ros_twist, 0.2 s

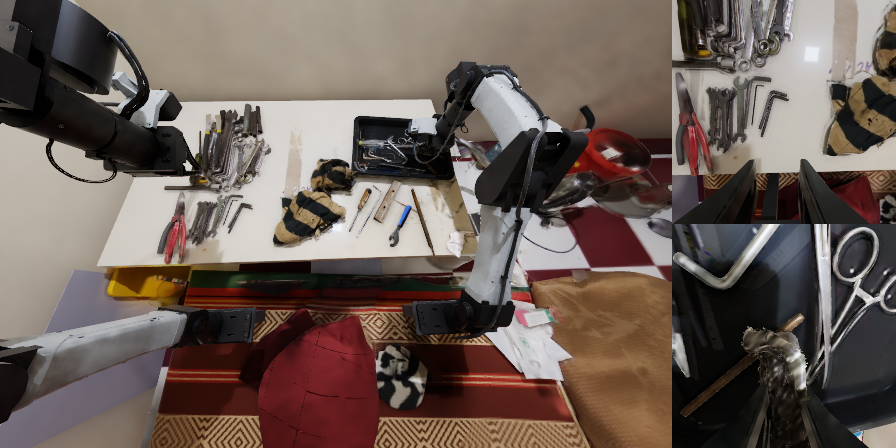R 533 -343 62, 19 -2 -98, 97 -15 19, 21. L 296 277 264, 33 0 -94, -1 -100 0, 30. Camera 55 4 562, 37 -3 -93, -3 -100 1

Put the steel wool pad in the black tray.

right_twist: {linear: {x: -0.003, y: -0.001, z: -0.025}, angular: {x: 0.02, y: 0.03, z: -0.01}}
right_gripper: {position: 0.010}
left_twist: {linear: {x: 0.000, y: 0.000, z: 0.000}, angular: {x: 0.00, y: 0.00, z: 0.00}}
left_gripper: {position: 0.030}
